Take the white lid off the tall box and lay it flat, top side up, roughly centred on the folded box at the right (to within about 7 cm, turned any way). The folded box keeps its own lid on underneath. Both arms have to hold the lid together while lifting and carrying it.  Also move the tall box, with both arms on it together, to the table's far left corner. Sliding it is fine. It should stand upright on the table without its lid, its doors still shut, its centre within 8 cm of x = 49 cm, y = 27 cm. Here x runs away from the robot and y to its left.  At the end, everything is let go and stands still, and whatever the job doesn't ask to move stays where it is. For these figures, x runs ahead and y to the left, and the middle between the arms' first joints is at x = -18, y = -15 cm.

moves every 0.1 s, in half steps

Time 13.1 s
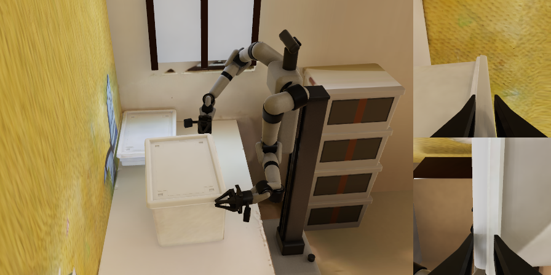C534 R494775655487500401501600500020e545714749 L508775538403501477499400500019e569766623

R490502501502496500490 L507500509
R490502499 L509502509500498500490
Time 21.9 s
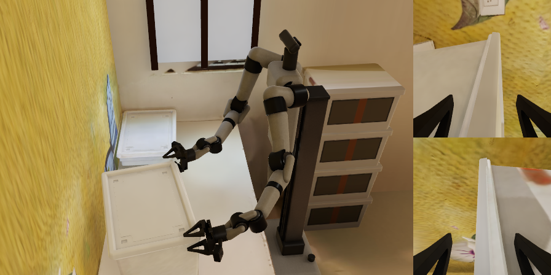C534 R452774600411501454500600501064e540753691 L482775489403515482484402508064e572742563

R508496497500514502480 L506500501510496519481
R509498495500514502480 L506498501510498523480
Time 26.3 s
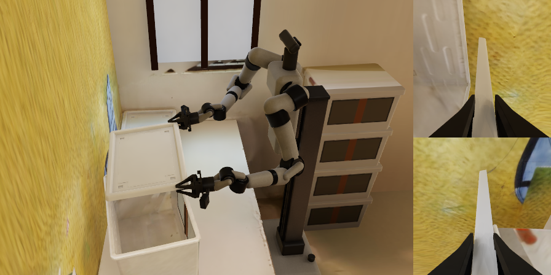C534 R453757657403509476509600502020e547741734 L470757542401508490492400498020e590765585

R500488552 L488484551
R500490552500502502490 L488486553498506500490
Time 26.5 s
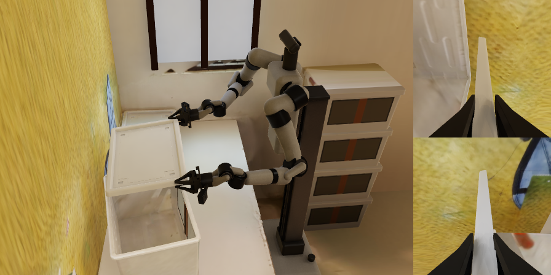C534 R453757662403510477510599502020e549739739 L469757547401510492491400498020e592764583

R499488562500504502490e532492536 L485482561
R498484578e539488544 L480482576500506502490
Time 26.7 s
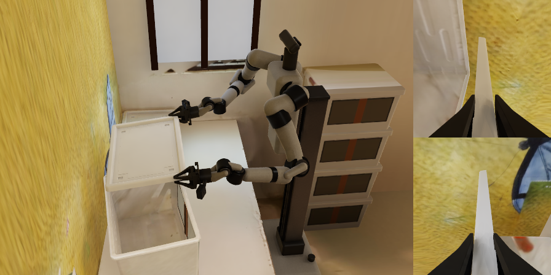C534 R453756669403510478510599501020e552739742 L467756553401510493491400498020e594763582

R500490552502504502490 L488488551
R503496551 L490492551500504500490
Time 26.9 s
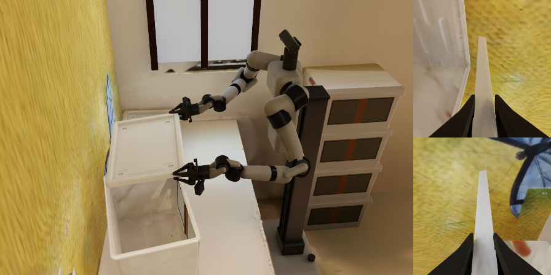C534 R454756674403511479511599502020e555737746 L466757558401511495489401498020e595763581

R501492564500504502490 L485486563500504500490e504488478
R500486578502504502490 L480484576498506502490
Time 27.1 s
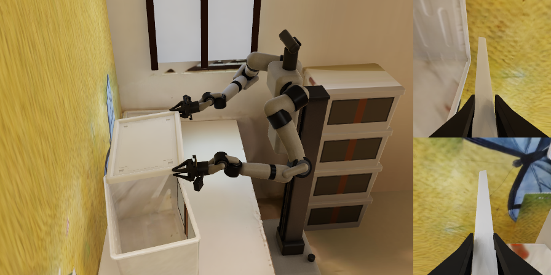C534 R454757681403513481513599501020e558735749 L465757565401512496488401498020e595762579

R501488550e534504518 L487484549
R501490550502502504490e539514514 L487484549500504502490
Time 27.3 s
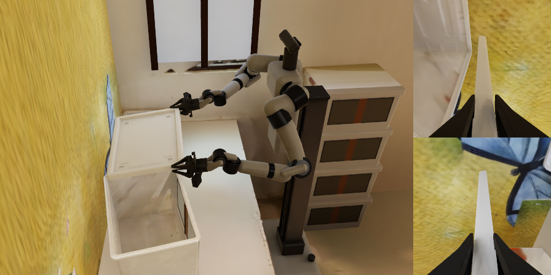C534 R454756687403513481513599502020e561734752 L464757571401512498488401498020e595761579

R502490559500504504490 L483484561
R504498571500504502490 L482490573498504502490
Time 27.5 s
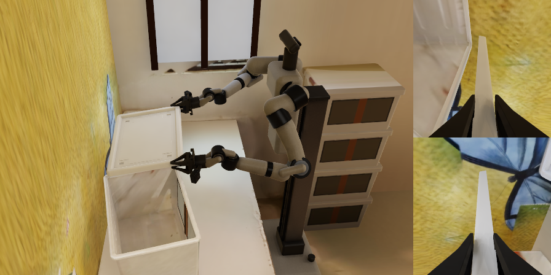C534 R454757694402514483514599502020e565735753 L463758578401513499487401498020e594760577

R503494547e544528501 L487486547
R503494545500504504490 L487484545
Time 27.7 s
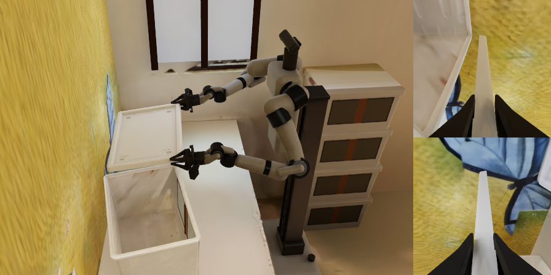C534 R454757699402513484513599501020e570738753 L462758583401513500487401499020e592760577

R502498557 L484490557500502504490e480486484
R502496571500504502490e564562469 L480490570500504504490e472484483
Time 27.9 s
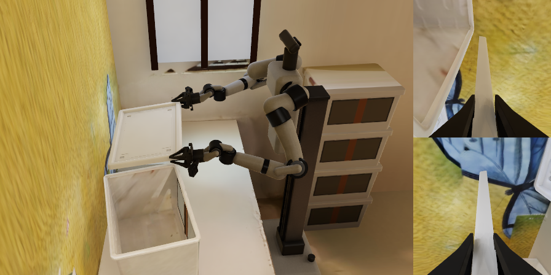C534 R454757706402514485514599502020e575742752 L460759589401514501486401498020e591759576

R505502545e546556465 L485482545497504506490
R503502545498504502490 L485484547497504506490
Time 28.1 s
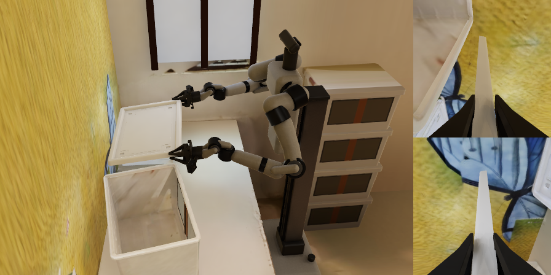C534 R455758710402514486514599501020e580747749 L459759594401514502486401499020e588758575

R502498559500504504490 L484492559500504504490e469484489
R500498572500506504490e534540463 L482496574500506504490e459480488
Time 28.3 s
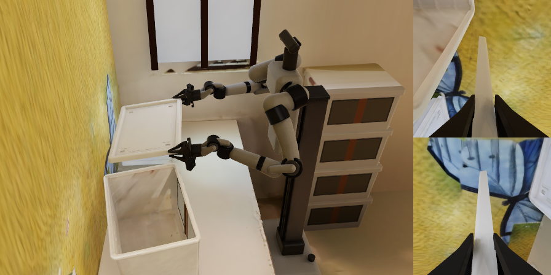C534 R455759717402515488515599501020e583750747 L458760601401515503485401499020e586757575

R501498544e522540460 L485486547497504506490
R501498544 L483488546497504506490
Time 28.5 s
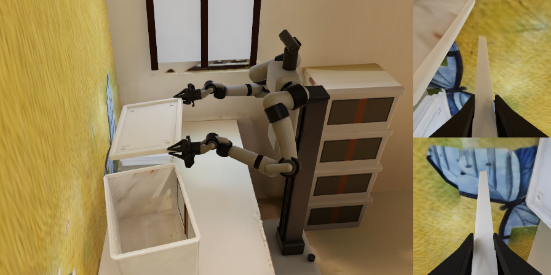C534 R456761722402515489515599500020e586753743 L457760605401515505485401500020e583756574

R500494558500504504490 L481494562499504506490e462488502
R500500570502504504490 L482498576502506504490e453486503
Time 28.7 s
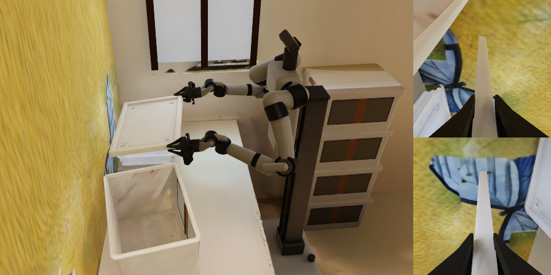C534 R456762729402515490515599500020e587755742 L456762612401515506485401500020e580756575

R501500542 L485490549499504506490
R501498542500504504490e503520474 L483492544499502506490
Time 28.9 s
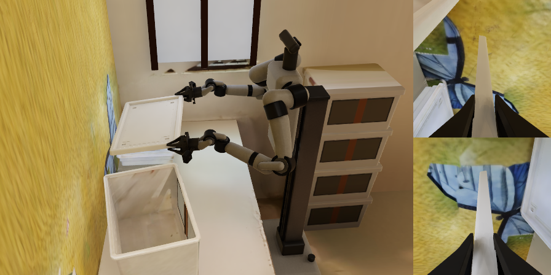C534 R456763733402515491515599500020e588757740 L455763617401515508485401500020e576755576

R500498554500504504490e499520476 L481498560499504506490e459490512
R499504568500504504490 L480502576501506506490e450488515
